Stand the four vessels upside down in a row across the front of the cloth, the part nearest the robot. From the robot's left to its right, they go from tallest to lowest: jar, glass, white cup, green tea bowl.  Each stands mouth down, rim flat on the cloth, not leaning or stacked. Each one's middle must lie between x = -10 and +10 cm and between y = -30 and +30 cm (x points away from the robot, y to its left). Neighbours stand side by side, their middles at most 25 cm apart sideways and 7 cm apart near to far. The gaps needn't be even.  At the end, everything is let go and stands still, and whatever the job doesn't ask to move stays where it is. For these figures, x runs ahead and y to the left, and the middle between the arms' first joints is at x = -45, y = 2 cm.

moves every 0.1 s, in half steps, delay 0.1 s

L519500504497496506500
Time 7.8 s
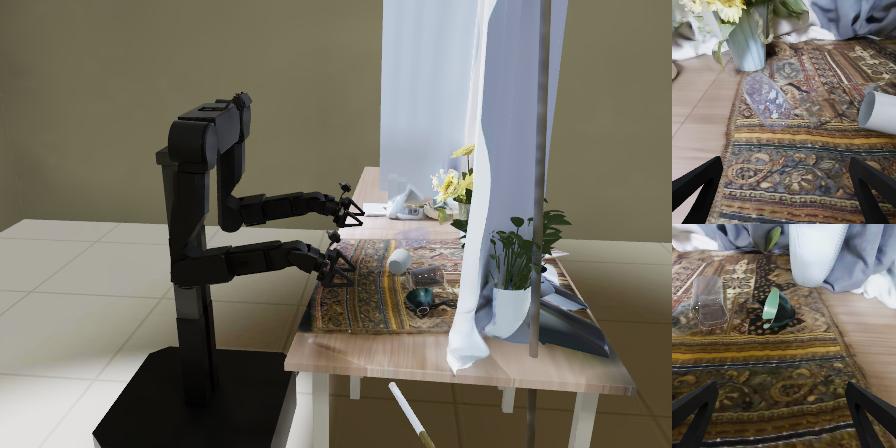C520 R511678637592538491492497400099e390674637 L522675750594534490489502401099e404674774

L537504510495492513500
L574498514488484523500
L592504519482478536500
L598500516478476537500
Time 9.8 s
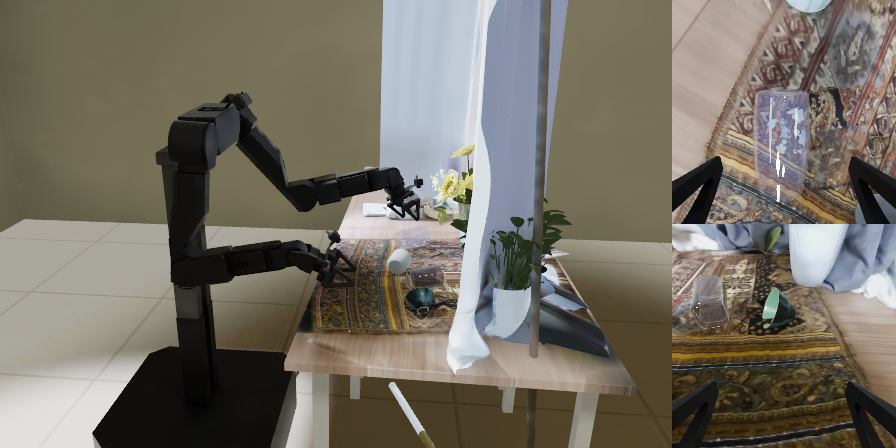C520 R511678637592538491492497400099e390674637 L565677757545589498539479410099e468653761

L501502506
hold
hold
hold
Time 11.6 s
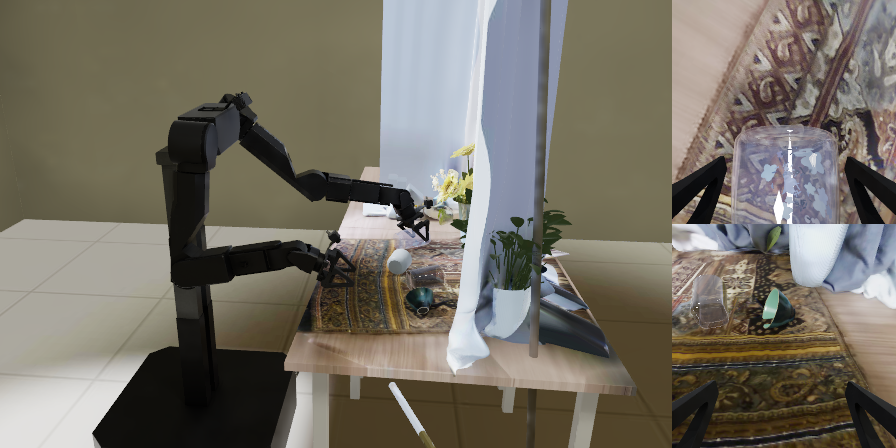C520 R511678637592538491492497400099e390674637 L575698758545589499537480409093e477645762

L498502500498498500463
L498502498500500500475
L500502498500500500485
L500502498500500500485
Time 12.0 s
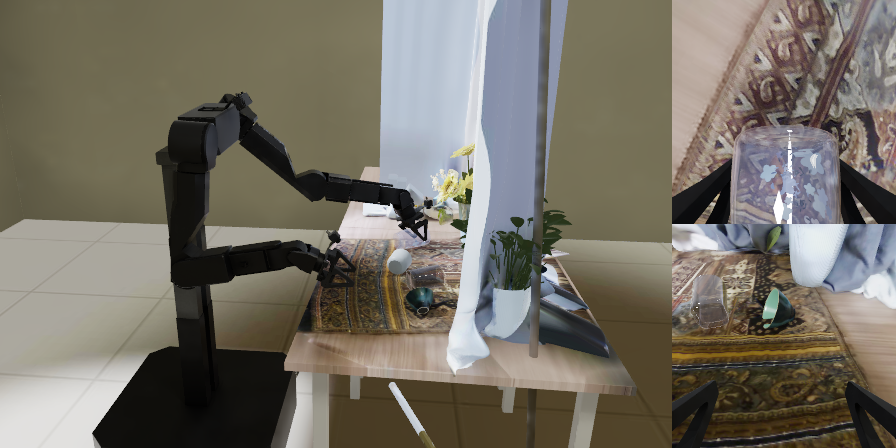C520 R511678637592538491492497400099e390674637 L575698758545589498538479410071e477645762

L498502498500500500485
L498462498
L500420498
L512424499503500492490
L516458496503502490490
L505490493
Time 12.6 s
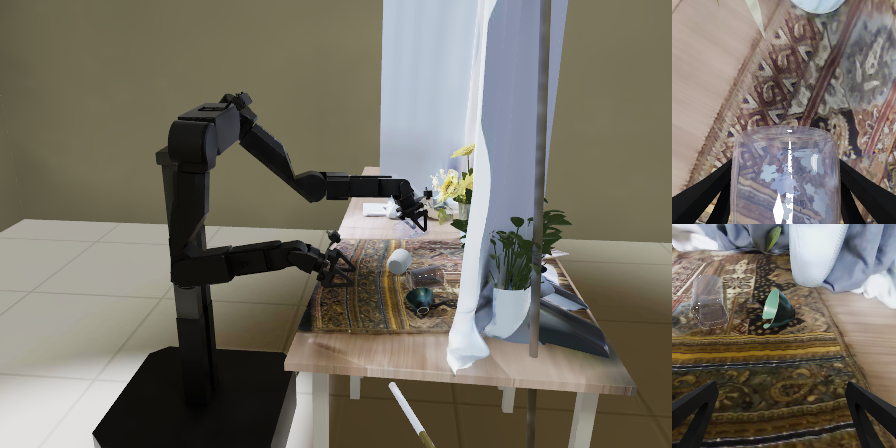C520 R511678637592538491492497400099e390674637 L575688759545589497539478411071e476646762

L501496494
L499498492
L501498492
L503496494
L501496494
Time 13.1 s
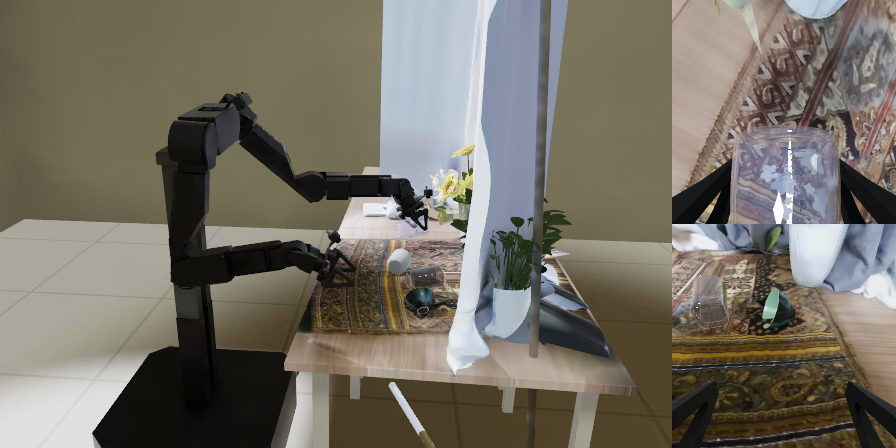C520 R511678637592538491492497400099e390674637 L575688759545589497539478410071e476646762

L500498496
L502498496
L502498496
L499502494
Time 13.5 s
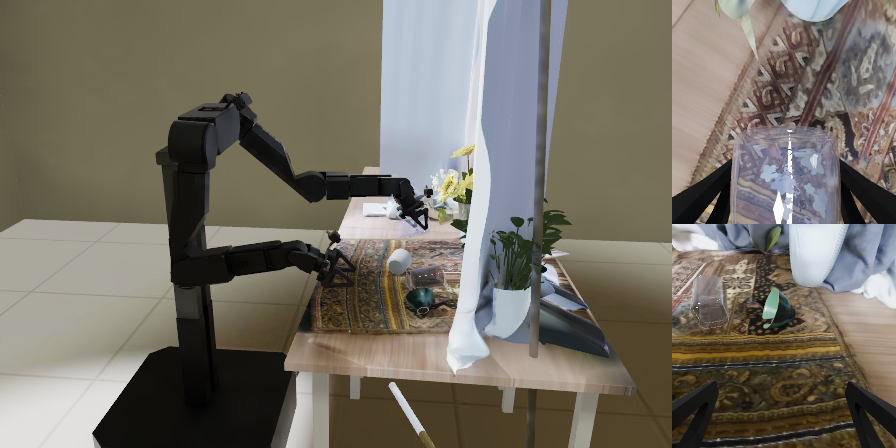C520 R511678637592538491492497400099e390674637 L575687759545589498538478410071e476646762

L497502494
L500502496
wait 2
L498502502
L488496499503500494490
L478490498507500487490
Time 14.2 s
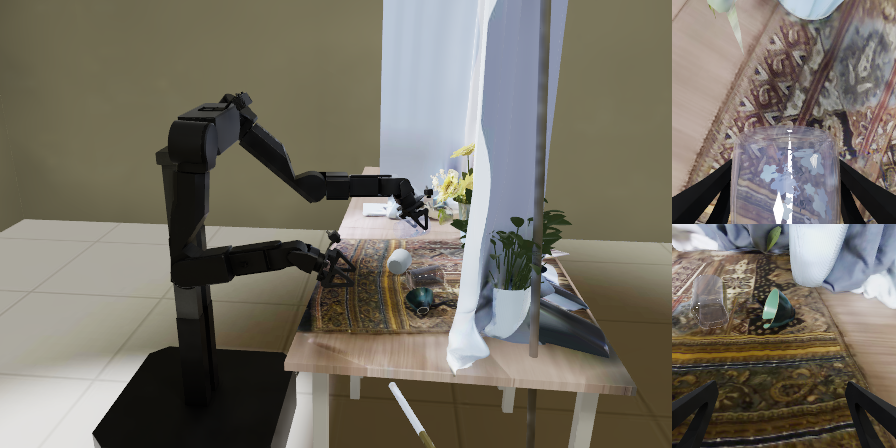C520 R511678637592538491492497400099e390674637 L575687758546589498538478410071e474647762

L453478489511502471490
L434466483514504456490
L422456482517506446490
L420450484518504446490
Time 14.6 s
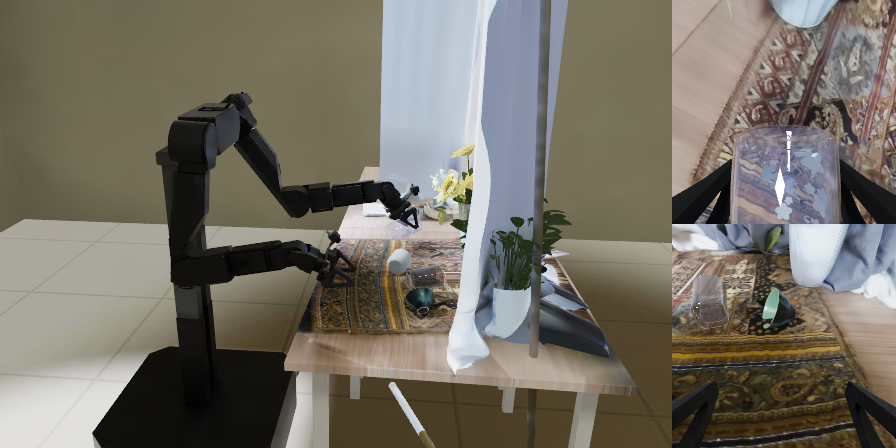C520 R511678637592538491492497400099e390674637 L565685757563578504532479408071e459660760

L422446484516504444490
L420450480515506446490e379546513
L414464483515504448490e380536523
L414470485517506450490
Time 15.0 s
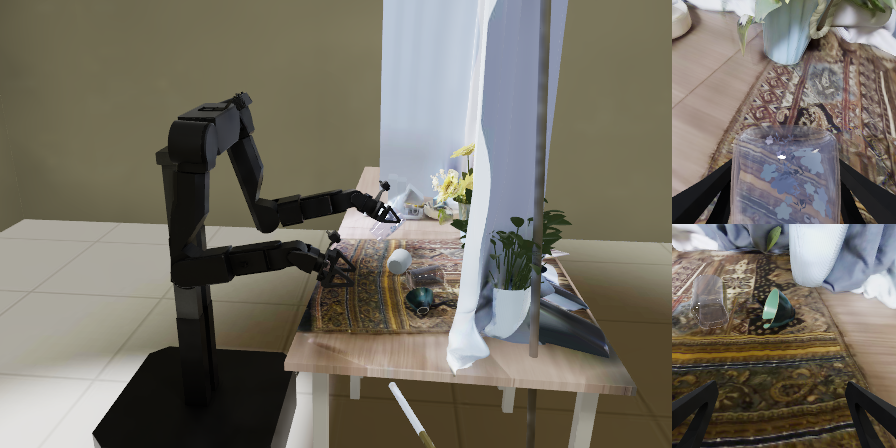C520 R511678637592538491492497400099e390674637 L550677753588547511522481404071e434672759

L415476493519504452490
L417476495519504452490
L415482491519504454490
L415486491519504454490e415498535
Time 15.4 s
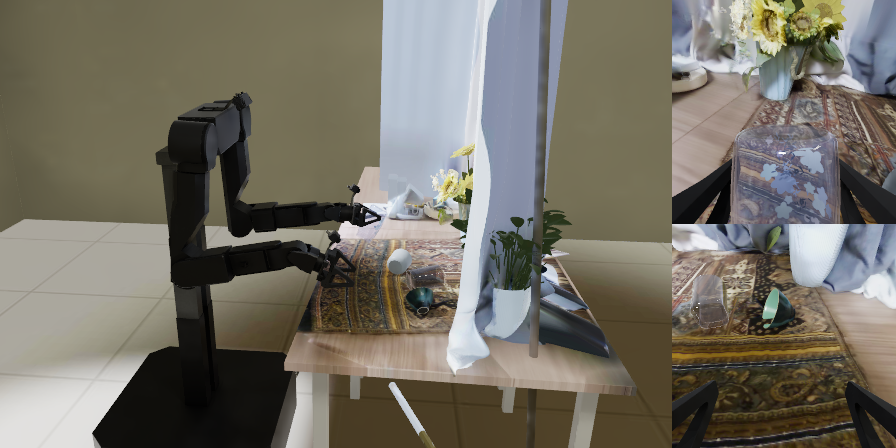C520 R511678637592538491492497400099e390674637 L531671750599505512513488402071e411676762

L416492489517504454490e427494536
L418496488521506454490
L429526495516504464490
L441558494514504476490
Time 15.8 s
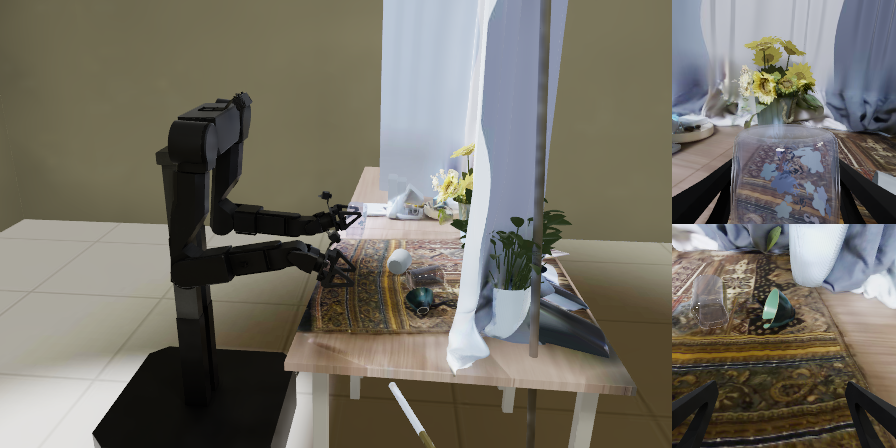C520 R511678637592538491492497400099e390674637 L515667746594468509508495400071e398675765

L470564501509502493490
L492556505504500504490
L501534508
L501528508e510498521
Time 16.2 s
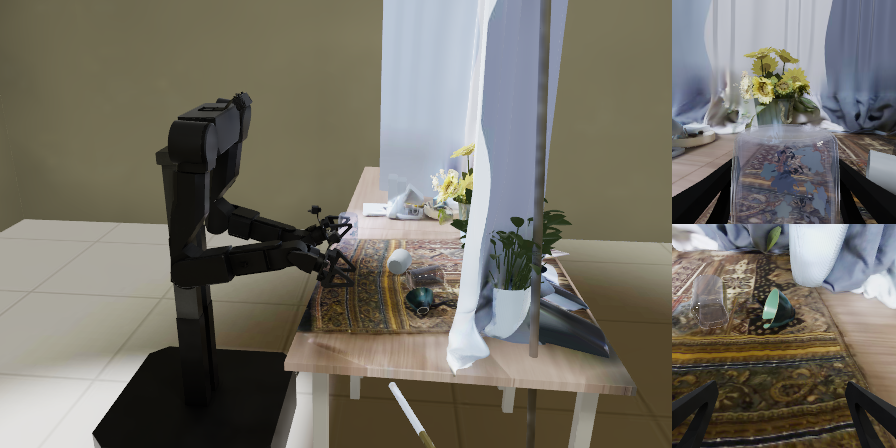C520 R511678637592538491492497400099e390674637 L510677746593464507507499400071e395675766

L503524508e512498521
L507518505
L507510509
L505510510
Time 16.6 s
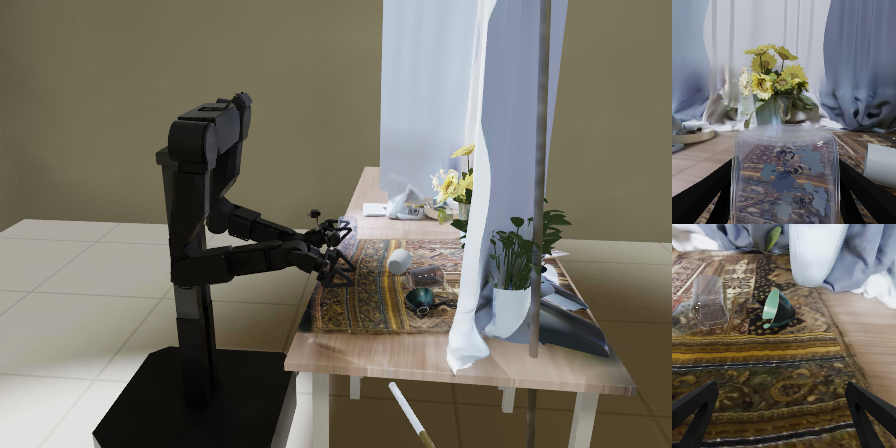C520 R511678637592538491492497400099e390674637 L510679745593463507507499400071e396675767

L503510510
L503510510
L503510510
L503508510
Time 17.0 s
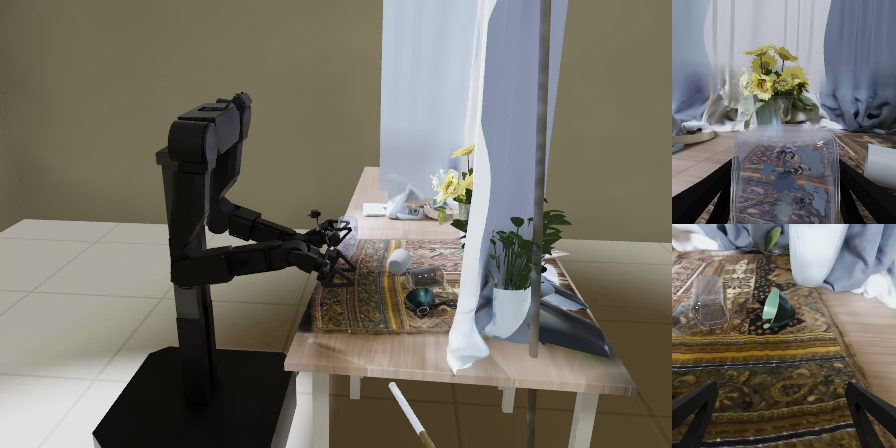C520 R511678637592538491492497400099e390674637 L510679745593463507507499400071e397675767

L503508508
L500508504
L498508504
L498508502
L500506502
L500506502
L500506502
L500504502
L498504500
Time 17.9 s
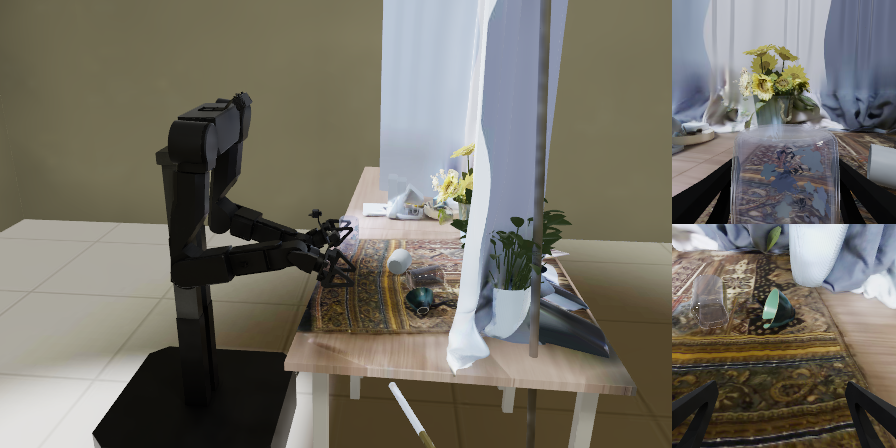C520 R511678637592538491492497400099e390674637 L511679746593463507507499400071e397675768

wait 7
L500502500500500502522
L500502500500500502522
L498498500500500500518
L500476500499502492500
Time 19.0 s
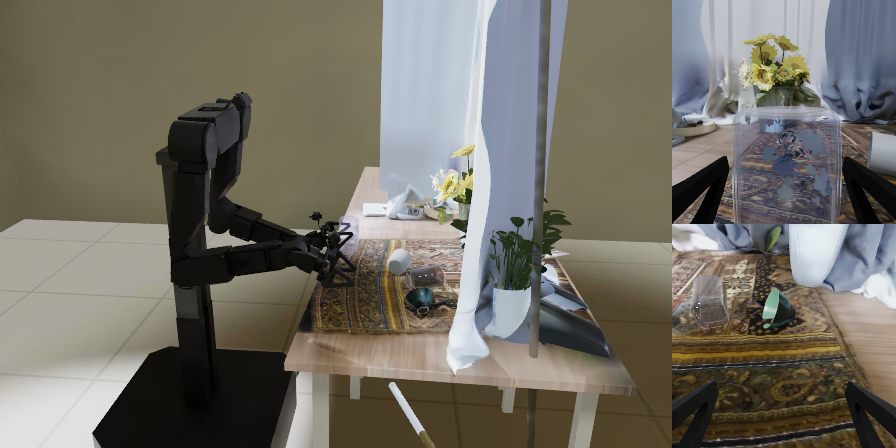C520 R511678637592538491492497400099e390674637 L511684746594468507507500400091e397675768

L504472500499502492500
L506478501
L504484500
R515502510500498500500 L490492497
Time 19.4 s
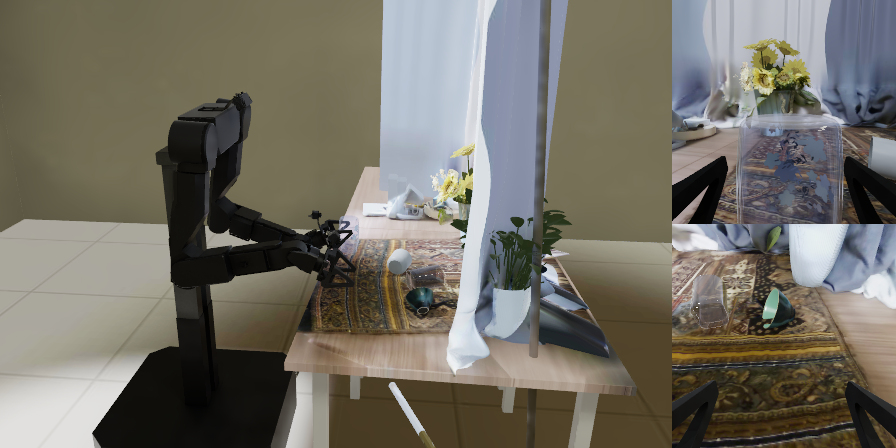C520 R511678637592538491492497400099e391674637 L511681747593465507507500400091e396675768

R531504523500494502500 L476494497
R563512548500488502492 L458478498501502506509
R591510565502482502492 L444464500501504512509
R605518578505478506494 L460432502506512519506
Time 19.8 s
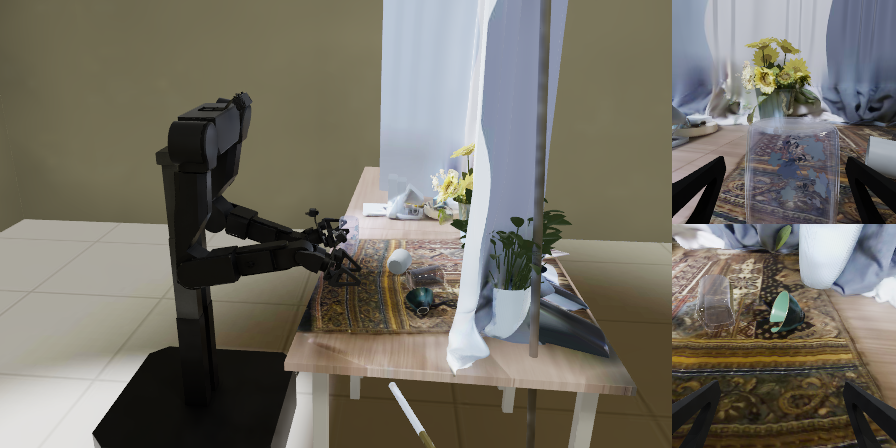C520 R517679641592539495497496400093e397674636 L506679747595469507507499400096e392674770

R602520576503476506500 L488412505509518531500
R600524576503472508500 L501396508508516521500
R600526576503472508500 L502394504505514510500
R589522563503478508500 L500432498500508504500
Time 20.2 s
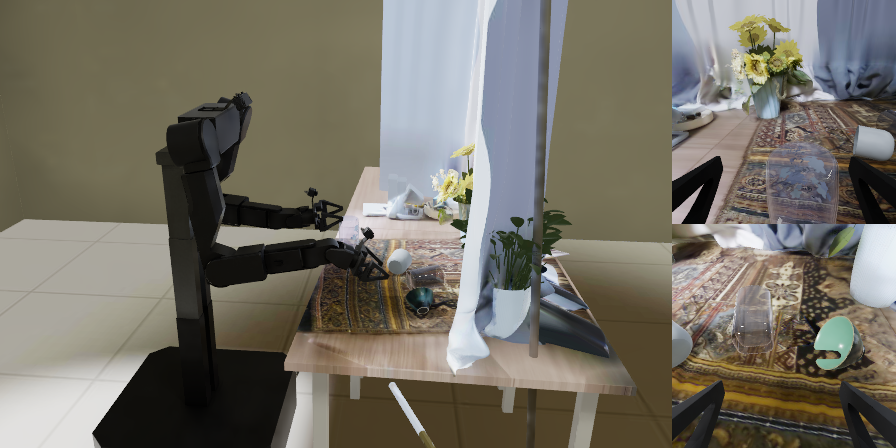C520 R539682657590541514517498401090e418672637 L504665749600493496496504400099e385670781

R576522558503482508500 L500454502
R551518541501490506500 L500480500
R533516529500494504500 L500492498
R514508517
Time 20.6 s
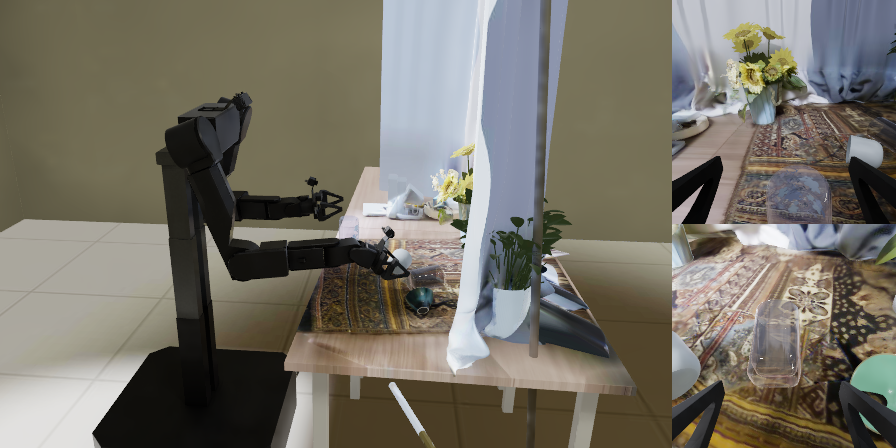C520 R550685665587543522525499403090e431668637 L503660749599492494495504400099e386669783

R507504509
R505498508
R505496508
R505496508
R505496508
R505496508
